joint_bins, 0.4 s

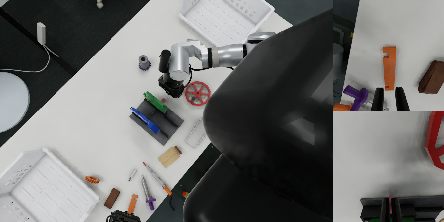R joints -45 -33 41 -78 -49 69 39, 337 -117 54, 0 20 -98, -100 -1 0, 4. L joints 4 83 -43 -107 51 22 -62, 112 390 65, 8 -15 -98, 91 41 1, 19. Camera 170 86 932, 13 -14 -98, -75 -66 0

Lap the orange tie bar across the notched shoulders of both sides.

128 128 128 128 128 128 128 15 128 128 129 128 128 128 129 59
